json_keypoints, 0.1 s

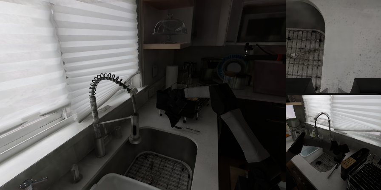R 418 -302 29, 46 8 -88, 7 -100 -5, 18. Camera 239 524 565, 40 -84 -36, -90 -42 -2
{"arm": {"points": [362.3, -311.4, 134.8, 416.7, -283.5, 29.8, 419.3, -321.1, 28.0]}}

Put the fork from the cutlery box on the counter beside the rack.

{"arm": {"points": [367.9, -316.1, 125.4, 424.3, -299.0, 20.4, 426.1, -319.5, 20.0]}}
